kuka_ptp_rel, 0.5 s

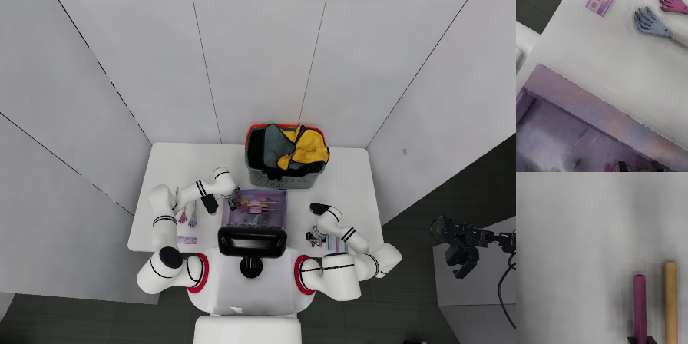R joints 13 88 -123 -107 -135 -87 232, 200 -272 26, -1 0 -100, -14 -99 0, 11. L joints -59 -98 125 83 122 92 -3, 338 111 109, 7 0 -100, 86 50 6, 28. Camera -104 -16 1292, 46 1 -89, 2 -100 0

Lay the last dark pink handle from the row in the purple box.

R: PTP_REL {A1 19.42, A2 0.49, A3 0.09, A4 -5.69, A5 10.76, A6 -12.39, A7 -6.73}
R: GRIP(0.0)
L: PTP_REL {A1 28.68, A2 14.16, A3 -9.45, A4 15.49, A5 5.18, A6 -5.29, A7 -18.08}
L: GRIP(28.2)
